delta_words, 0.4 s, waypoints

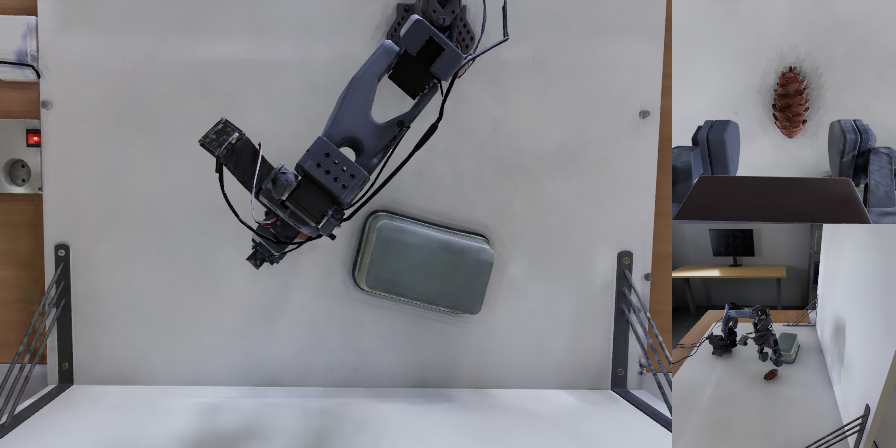R -47 549 -35, -16 98 -14, 67 21 71, 63. Camera 618, 1 100 -7, 100 -1 0

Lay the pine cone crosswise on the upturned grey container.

R left 5 down 37 tipaway 3 tipright 3 close 1
